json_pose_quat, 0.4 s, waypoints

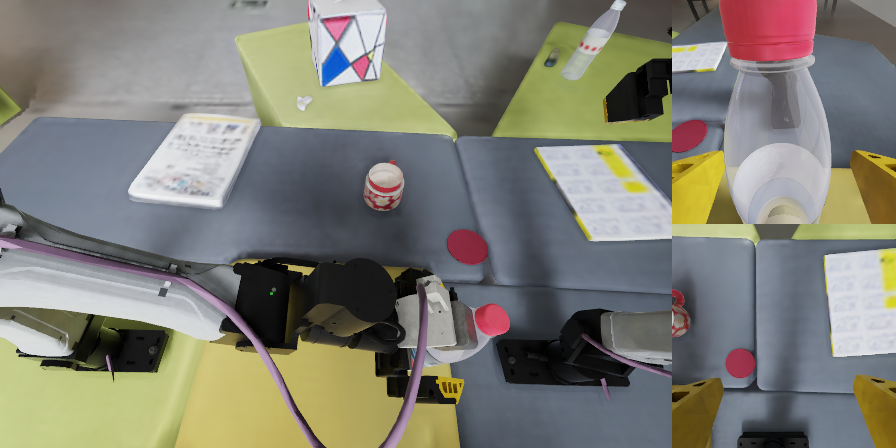R 277 -444 318, 45 1 -89, 1 -100 0, 94. L 3 -155 185, -3 -92 -39, -100 3 0, 93. Camera -79 -18 573, 54 2 -84, 3 -100 -1
{"right": {"position": [0.277, -0.444, 0.318], "rotation": [0.003, -0.973, -0.004, -0.233], "gripper": 0.094}, "left": {"position": [0.003, -0.155, 0.185], "rotation": [0.397, 0.578, -0.600, 0.386], "gripper": 0.093}}

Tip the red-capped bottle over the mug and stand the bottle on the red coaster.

{"left": {"position": [0.005, -0.157, 0.177], "rotation": [0.393, 0.582, -0.602, 0.379], "gripper": 0.094}}
